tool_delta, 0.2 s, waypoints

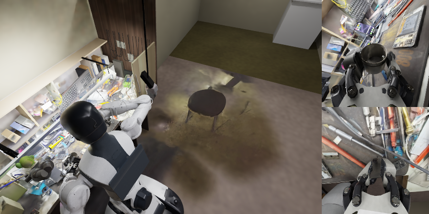R -486 1271 943, -22 96 17, 54 -2 84, 21. L -653 1214 607, -25 6 97, 66 74 12, 59. Camera 1293, 0 74 67, 100 0 0

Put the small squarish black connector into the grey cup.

R501498501500499499501 L501500500500500500489
